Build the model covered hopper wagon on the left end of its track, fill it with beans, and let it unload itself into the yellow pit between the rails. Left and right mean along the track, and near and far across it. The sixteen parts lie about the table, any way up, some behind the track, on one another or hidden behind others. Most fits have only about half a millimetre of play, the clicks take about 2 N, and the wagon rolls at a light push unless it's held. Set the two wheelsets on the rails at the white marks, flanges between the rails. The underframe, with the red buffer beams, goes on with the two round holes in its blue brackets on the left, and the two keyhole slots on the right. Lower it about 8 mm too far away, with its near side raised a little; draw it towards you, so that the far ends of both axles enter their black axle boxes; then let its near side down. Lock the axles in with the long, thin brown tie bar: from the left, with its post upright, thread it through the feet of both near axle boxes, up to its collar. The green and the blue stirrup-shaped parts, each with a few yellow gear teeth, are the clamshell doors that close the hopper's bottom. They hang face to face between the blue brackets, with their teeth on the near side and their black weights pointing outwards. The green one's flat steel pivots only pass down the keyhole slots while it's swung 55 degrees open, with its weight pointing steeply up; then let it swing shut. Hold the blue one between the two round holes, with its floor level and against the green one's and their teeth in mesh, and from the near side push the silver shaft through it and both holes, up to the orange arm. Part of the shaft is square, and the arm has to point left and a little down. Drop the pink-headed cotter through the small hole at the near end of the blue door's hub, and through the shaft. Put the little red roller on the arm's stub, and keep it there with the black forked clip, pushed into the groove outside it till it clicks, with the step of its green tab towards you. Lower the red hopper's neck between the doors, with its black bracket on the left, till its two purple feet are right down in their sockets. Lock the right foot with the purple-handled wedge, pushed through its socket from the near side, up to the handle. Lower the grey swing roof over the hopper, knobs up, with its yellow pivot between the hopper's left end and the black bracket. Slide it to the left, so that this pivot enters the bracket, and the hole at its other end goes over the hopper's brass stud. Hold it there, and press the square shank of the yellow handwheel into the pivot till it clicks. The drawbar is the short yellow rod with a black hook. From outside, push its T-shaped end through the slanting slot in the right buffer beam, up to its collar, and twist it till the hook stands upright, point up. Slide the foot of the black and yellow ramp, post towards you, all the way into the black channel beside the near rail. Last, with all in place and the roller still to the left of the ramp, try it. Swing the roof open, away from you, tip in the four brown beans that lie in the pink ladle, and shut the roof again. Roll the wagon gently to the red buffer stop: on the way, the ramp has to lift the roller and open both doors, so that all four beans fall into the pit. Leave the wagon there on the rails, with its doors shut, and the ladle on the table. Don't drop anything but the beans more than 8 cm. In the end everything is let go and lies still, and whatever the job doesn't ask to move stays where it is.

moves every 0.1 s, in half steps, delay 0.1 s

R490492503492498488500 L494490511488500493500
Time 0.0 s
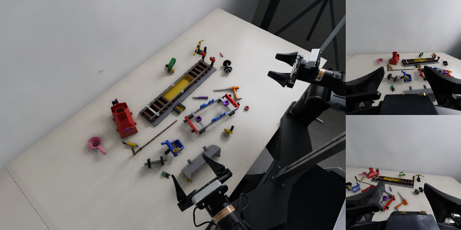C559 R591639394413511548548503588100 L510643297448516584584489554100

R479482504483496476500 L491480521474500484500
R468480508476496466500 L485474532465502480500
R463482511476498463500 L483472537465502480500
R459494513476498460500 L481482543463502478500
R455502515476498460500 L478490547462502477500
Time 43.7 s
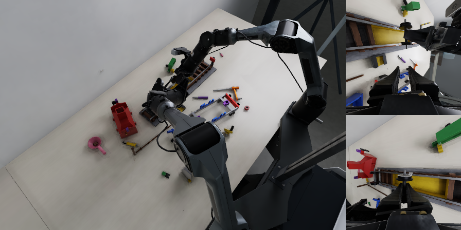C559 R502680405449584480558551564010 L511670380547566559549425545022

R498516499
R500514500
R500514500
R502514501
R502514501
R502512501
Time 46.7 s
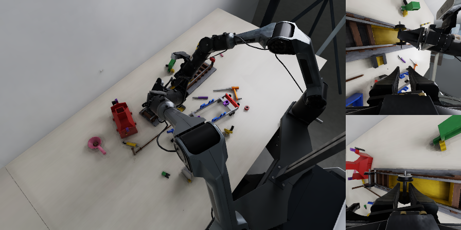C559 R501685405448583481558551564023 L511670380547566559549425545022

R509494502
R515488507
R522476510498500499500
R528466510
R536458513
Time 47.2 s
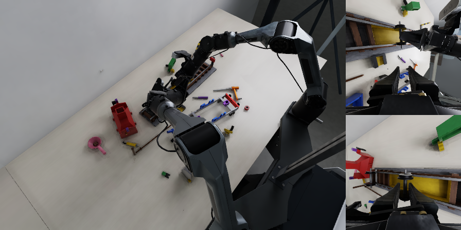C559 R503682406448583481558551564023 L511670380547566559549425545022

R540454514
R531470509
R522488505
R514500501
R511506499497500495500
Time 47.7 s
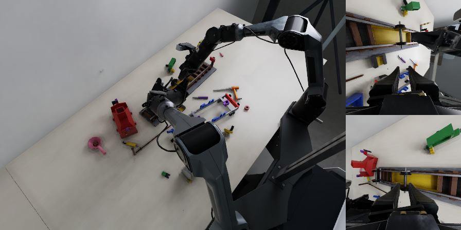C559 R506675408447583482557551565023 L511670380547566559549425545022

R510504500
R510504500
R507502501
R504502501
R503500502
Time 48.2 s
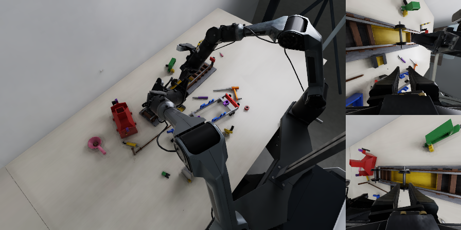C559 R507676407449584481558550564023 L511670380547566559549425545022

R502500501
hold
hold
hold
L508504486496500515534
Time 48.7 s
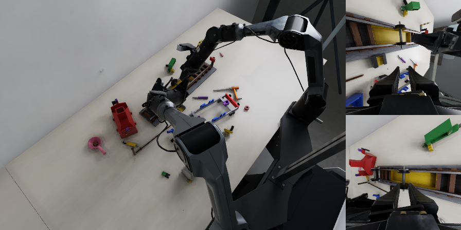C559 R508676408449584480558550564023 L511670380547566559549425545022

L518510471492498529534
L526508462490498541520
L525502459491500547500
L522500459493500548500
L520500459494498546500
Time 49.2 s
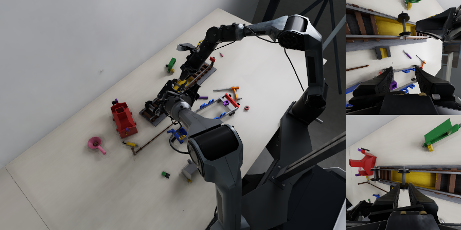C559 R508676408449584480558550564023 L517673372530579553565442549056

L518500461494498546500
L519500464495498545500
L517498470496498540500
L514494473497498536500
L512494476497498533500
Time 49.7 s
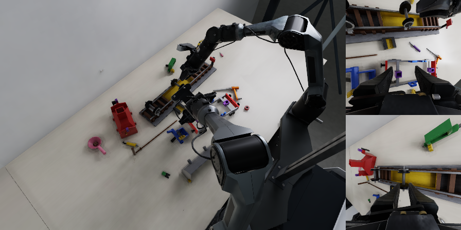C559 R508676408449584480558550564023 L523675364507588547578466552056

L510492478499498530500
L509494479498500529500
L511494480499500527500
L511494480499500527500
L509492482498498524500
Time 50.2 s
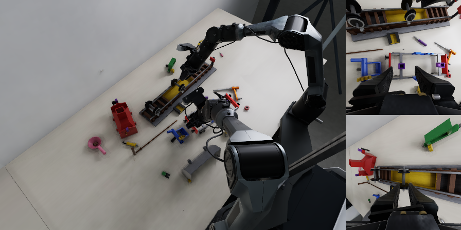C559 R508676408449584480558550564023 L526676359491590543583483553056

L506492487499500520500
L503492487499498517500
L503492487499500517500
L504492485499498517500
L503492487499500517500
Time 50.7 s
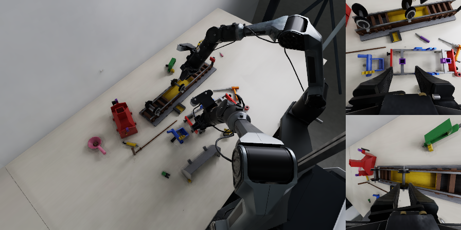C559 R508676408449584480558550564023 L529676355479589541585496553056

L502494488499500514500
L498492493500500510500
L495490496501498506500
L494490498
L494490501
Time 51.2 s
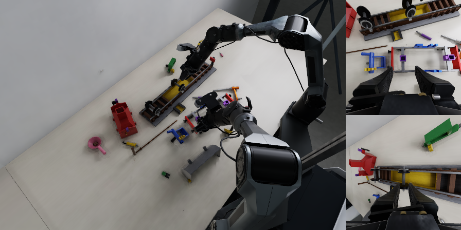C559 R508676408449584480558550564023 L530676354474588540585500553056

L494490501
L494490501
L496492502
L499494502
hold
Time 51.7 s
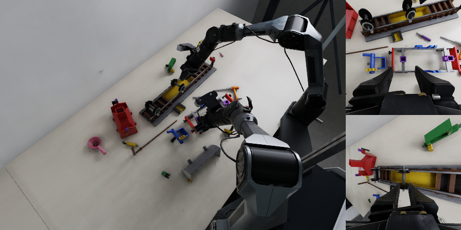C559 R508676408449584480558550564023 L529675354473587541585501553056

hold
hold
hold
L491510511501500498483
L484522520501500498483
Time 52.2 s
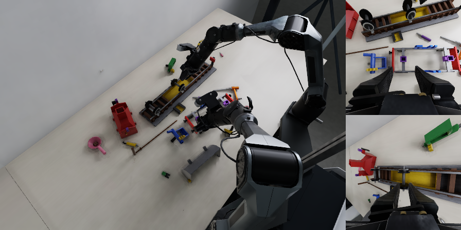C559 R508676408449584480558550564023 L529675354473587541585501553052

L480532528501502498490
L478536531
L484530526
L490526522
L492524519
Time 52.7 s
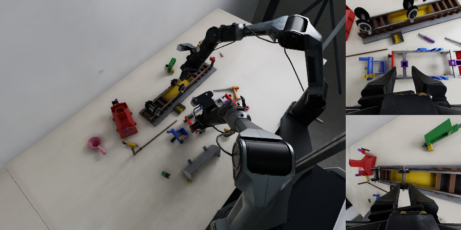C559 R508676408449584480558550564023 L526680357473587541585501553039

L491524518
L492520514
L493520512
L493520512
L492522514
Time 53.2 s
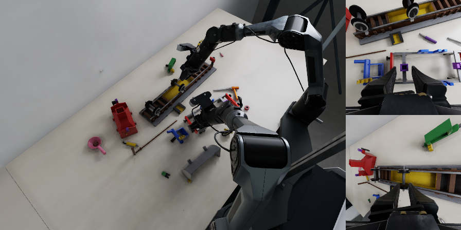C559 R508676408449584480558550564023 L525683359473587541585501553039

L492522514
L493518512
L495512509
L497510507
L498508506
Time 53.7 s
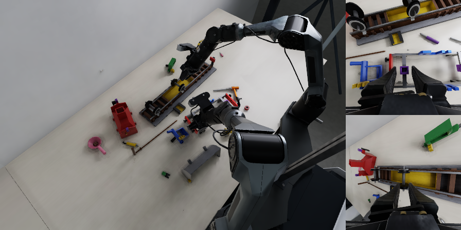C559 R508676408449584480558550564023 L525685360473587541585501553039

L498508506
L498508506
L496506505
L498504503
hold
hold
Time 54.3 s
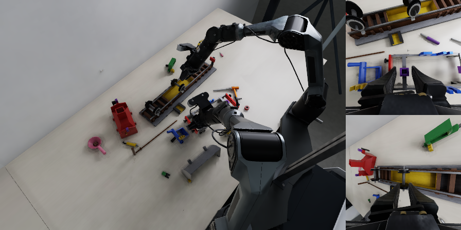C559 R508676408449584480558550564023 L524686361474587541585500553039

hold
hold
L500500500500500500462
L500500500500500500462
L500500500500500500476
L500500500500500500481
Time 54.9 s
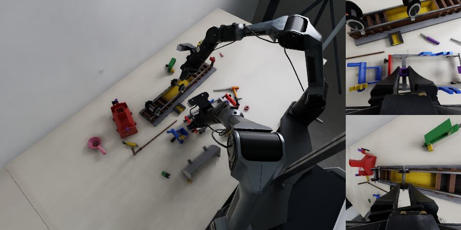C559 R508676408449584480558550564023 L524686361474587541585500553020

L500500500500500500481
L500500500500500500481
L500490497
L500482497
L498462496
L498442496
L501420498
L502406504
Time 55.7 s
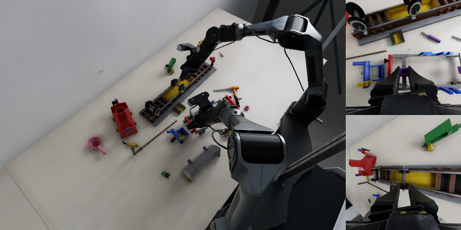C559 R508676408449584480558550564023 L524683359473589538586503552020

L504424511507498498490
L505448509507498498490
L502468507507498498490
L503474505507498498490
L504474508508498496490
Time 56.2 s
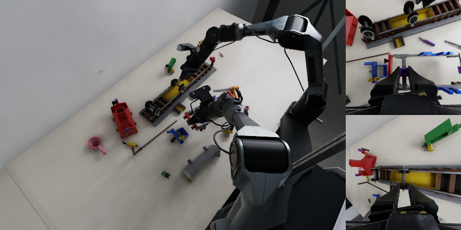C559 R508676408449584480558550564023 L524676359473589538586504552020

L504474508508498496490
L502478507507498498490
L502484507
L502492504
hold
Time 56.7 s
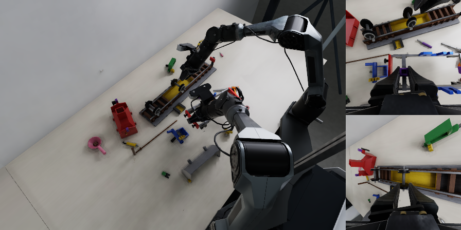C559 R508676408449584480558550564023 L524673360474588540585501552020

hold
hold
R495492509510486503500
R492484519519472505500
R489480527528462507500
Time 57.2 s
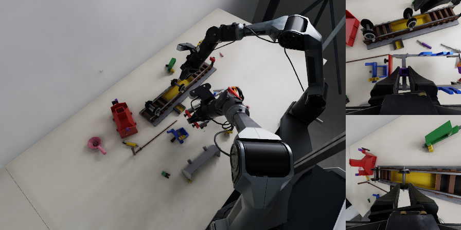C559 R507674408449584481554549569023 L524673360474588540585501553020

R489482532529460505500
R491488531529460505500
R491488531529458505500
R492490527527462504500 L475490516502496501490
R493492525523466503500 L451482532506490502490
